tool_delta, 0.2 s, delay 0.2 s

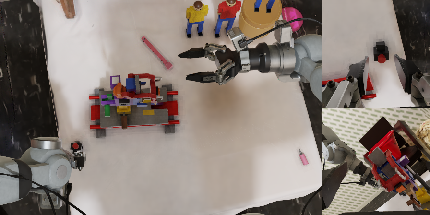R 46 1094 365, -99 -5 -13, -13 67 73, 100. L -220 1287 200, 2 96 27, -100 0 8, 34. Camera 1359, 0 97 24, 100 0 0

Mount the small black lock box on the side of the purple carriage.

R500500500500500500499 L502502510500502500499
